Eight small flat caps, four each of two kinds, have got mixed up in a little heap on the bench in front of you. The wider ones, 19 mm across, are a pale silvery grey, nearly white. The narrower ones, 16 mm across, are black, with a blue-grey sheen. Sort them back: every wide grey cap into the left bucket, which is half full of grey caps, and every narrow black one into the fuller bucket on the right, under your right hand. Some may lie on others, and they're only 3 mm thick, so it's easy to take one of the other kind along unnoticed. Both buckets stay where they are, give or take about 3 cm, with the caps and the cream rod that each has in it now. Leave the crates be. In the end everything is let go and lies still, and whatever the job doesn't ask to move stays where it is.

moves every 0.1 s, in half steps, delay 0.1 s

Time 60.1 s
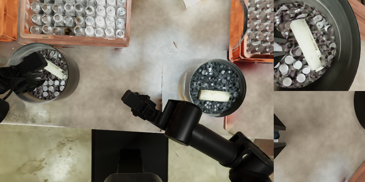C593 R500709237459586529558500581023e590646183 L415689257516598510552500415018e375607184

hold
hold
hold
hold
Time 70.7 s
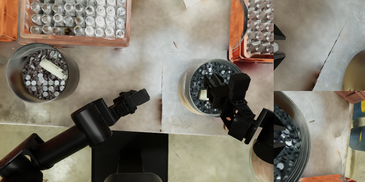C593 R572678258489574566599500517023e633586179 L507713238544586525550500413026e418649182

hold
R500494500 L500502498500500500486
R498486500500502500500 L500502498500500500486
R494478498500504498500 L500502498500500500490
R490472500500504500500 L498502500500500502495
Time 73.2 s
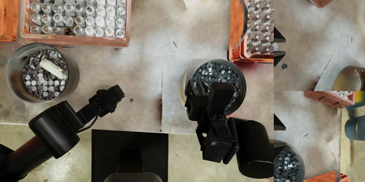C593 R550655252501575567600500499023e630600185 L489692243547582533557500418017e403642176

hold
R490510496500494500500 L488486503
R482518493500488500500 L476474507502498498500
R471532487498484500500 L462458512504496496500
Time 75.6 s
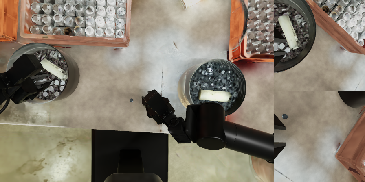C593 R515693239462582543575500566023e613625194 L429664254528594519557500418017e371597182

R465538490496480496500 L446540510491506514500
R464538492498480496500 L458552506493506512500
R468538491498480496500 L468558505494504508500
R467536489496480496500 L480560503496502504500
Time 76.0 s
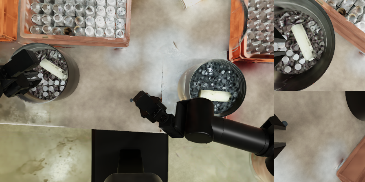C593 R508700237459584535565500576023e607629198 L419673256519597513553501416017e371596185

R474530493498484496500 L488552501496502504500
R478524495500488498500 L494544498
R488514497500494498500 L500524500
R492512496498494498500 L498520500
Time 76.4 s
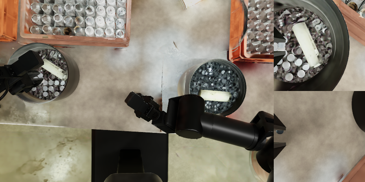C593 R503705236458585530557500582023e602632202 L416682257516598511553500415017e373600186

R490512496498492498500 L498522500
R490514496500494498500 L498524498498500502500
R490512496500494498500 L498520496
R492512496 L502516498
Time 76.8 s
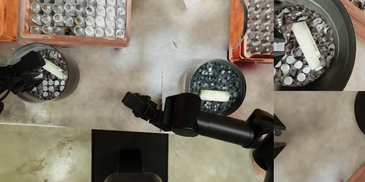C593 R501708236457586527554500584023e600633203 L415686257516598510553500415017e373602186

R492510498500496500500 L500516500
R492510496500494500500 L500518500
R494508496 L498516500498500502500
R498504498 L500510498
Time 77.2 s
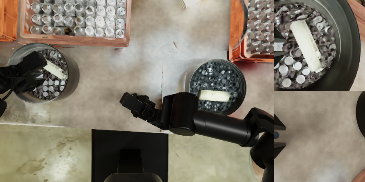C593 R499709235457586526551500586023e599633204 L415689257515598510553500415017e374604186

R500504498
hold
hold
hold
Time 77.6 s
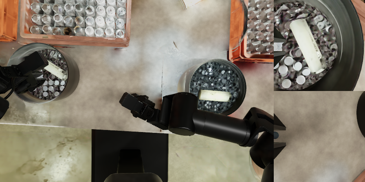C593 R499710235457586526551500586023e598634205 L415690257515598509553500415017e374605186

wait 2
R498506498 L500500500500500500514
R498512498 L500500500500500500509
R498516496 L500498500500500500506
R500518494
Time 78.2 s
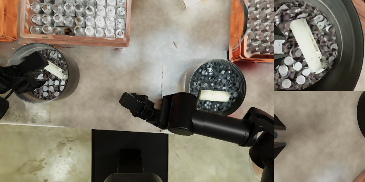C593 R499711236457586526551499586023e598634204 L415690257515598509553500415026e374605186

R500512494
R500510494
R500508496
R500506494
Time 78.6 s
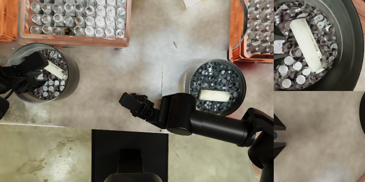C593 R499713235457586526551499586023e597634204 L415690257515598509553500415026e374605186

R500502496
R500502496
R502502496
R502502496
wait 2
R502502498498500498487 L500494500
R502502498498500498487 L500486500500500498500
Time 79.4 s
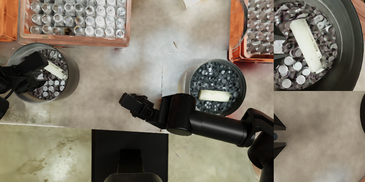C593 R498713235456586526551500586021e597635204 L415690257515598509553500415026e374604186

R500502500500500498491 L500478500502498496500
R502502500500500500495 L500474500
R502502500500500500495 L502474498504498498500
R502502500500500500495 L504474498504496496500
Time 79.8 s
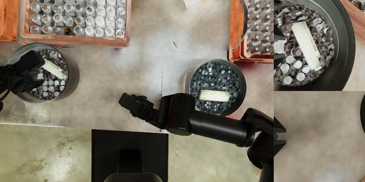C593 R498713235457586526551500586015e597635204 L416685257517598511554500416026e373602186

R502496500500500498505 L502474498
R502492500 L504476498502498498500
R512472503500502502500 L508476498502496496500
R522452509502504504500 L506476498504496496500
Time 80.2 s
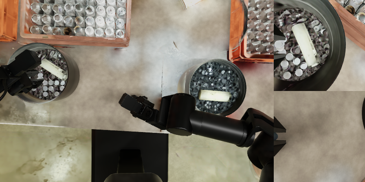C593 R499712234457587525551500586015e599634203 L417679257520597513556500417026e372598184

R553430516504508506500 L530446491510490490500
R573416515506510510500 L551416486513484483500
R581422518508510510500 L557418485515486485500
R573432515506508508500 L557440479511486487500e504542466
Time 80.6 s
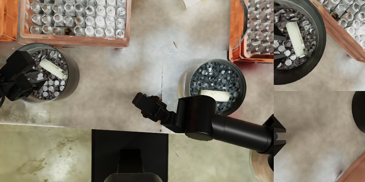C593 R510699236455584530555500583015e609626200 L425666256527594522563501422026e370591181

R540460508504506504500 L541476476503492488500
R514484505 L518490497504498494500
R496494498
R498496502
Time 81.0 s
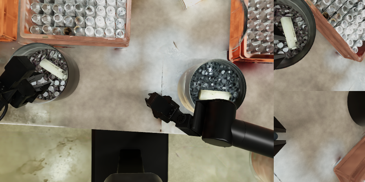C593 R518693238454582533558499582015e617619195 L431660254531591527566500425026e370595178

R496496502
R498496502
R498496502
hold
hold
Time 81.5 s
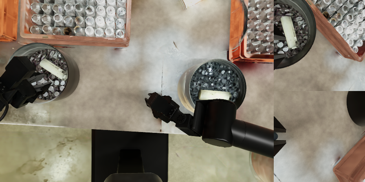C593 R518693238454582533558499582015e618619195 L431660253531591527566500425026e371596178

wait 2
R510484504500510502500
R520468505500520504500
R532454507502528504500
R538446504504534504500
R544444504504536504500
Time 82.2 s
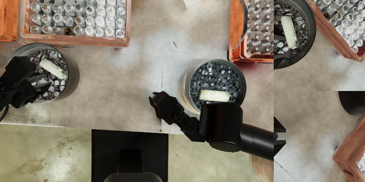C593 R522685239458580542570500571015e621615192 L431660253531591527566500425026e371596177

R546444504504536502500
R550444508504536502500
R552444510504536504500
R561452515504534502500
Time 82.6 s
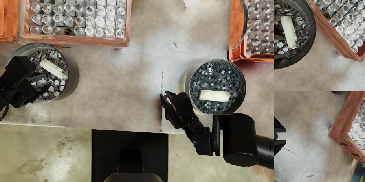C593 R531673241469578555587500550015e627607186 L431660253531591527566500425026e371596177

R563456517506530502500
R565466521506524502500
R563474521504520500500
R565482527504516500500
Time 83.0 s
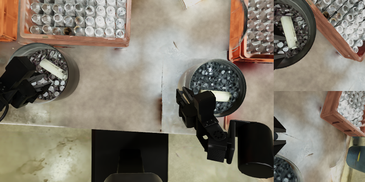C593 R542665245478575562595501533015e631596182 L431660253531591527566500425026e371596177

R563484529506512500500
R567492531504510498500
R568496533504508500500
R570502535504506500500
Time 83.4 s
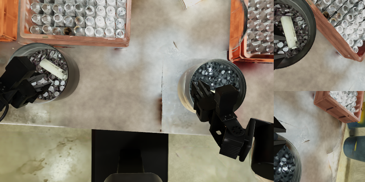C593 R555661252483572567597501523015e633583179 L431660253531591527566500425026e371596177

R570510533504506498500
R567522531502506498500
R563532525500506498500
R553542518498504496500
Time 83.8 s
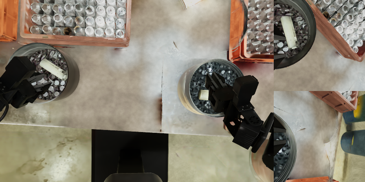C593 R568663259486571569598501519015e634576178 L431660253531591527566500425026e371596177

R538544508496502498500
R524540505496502500500
R514524501
R508522500498500498500
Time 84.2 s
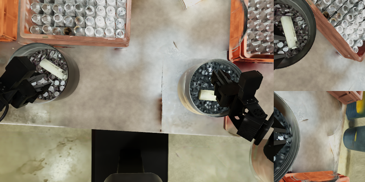C593 R575670261488572568598500517015e634578178 L431660253531591527566500425026e371596177

R506524500496500498500
R504524500
R504518500
R504518500
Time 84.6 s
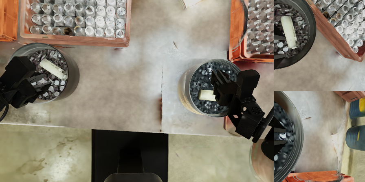C593 R576674261489573567599500517015e634581178 L431660253531591527566500425026e371596177

R504518500498500500500
R502518498
R504516498
R502512498
